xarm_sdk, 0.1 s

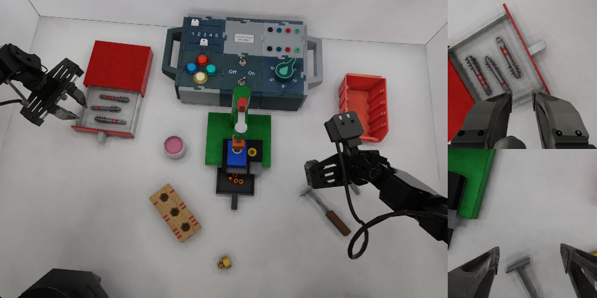R 344 -196 92, 33 21 -92, 35 -93 -9, 64. L 434 377 68, -1 -21 -98, -86 49 -10, 26. Camera 154 16 774, 29 1 -96, 9 -100 1
right.set_servo_cartesian([344.4, -195.8, 92.0, -174.3, -22.2, 18.1])
right.set_gripper_position(777)
left.set_servo_cartesian([434.0, 377.2, 67.7, -174.4, -10.5, -120.8])
left.set_gripper_position(313)

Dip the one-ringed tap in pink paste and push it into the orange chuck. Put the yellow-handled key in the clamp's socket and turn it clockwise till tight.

right.set_servo_cartesian([342.3, -221.5, 79.6, -175.5, -13.9, 22.7])
right.set_gripper_position(784)
left.set_servo_cartesian([444.1, 368.7, 65.5, -175.3, -13.1, -112.7])
left.set_gripper_position(294)
